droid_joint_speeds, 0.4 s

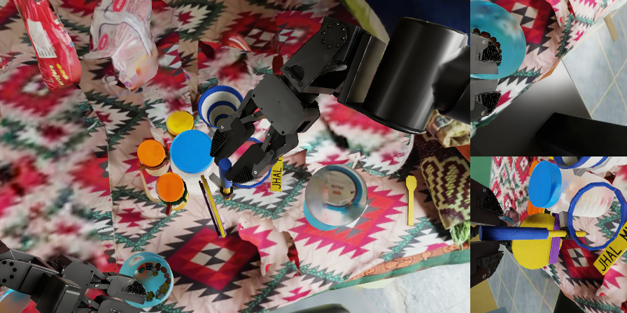R joints -67 -53 69 -112 145 -25 -65, 368 -31 256, -26 68 -69, -93 -36 0, 19. L joints -69 70 -112 -102 15 -25 -50, 216 175 67, -36 -61 -70, -82 57 -8, 7. Camera 158 6 865, 34 -8 -94, -23 -97 0

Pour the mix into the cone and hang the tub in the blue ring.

[0.03, 0.01, 0.02, 0.02, 0.02, 0.04, 0.01, 1.00, 0.00, 0.00, 0.00, 0.00, 0.00, 0.00, 0.00, 1.00]
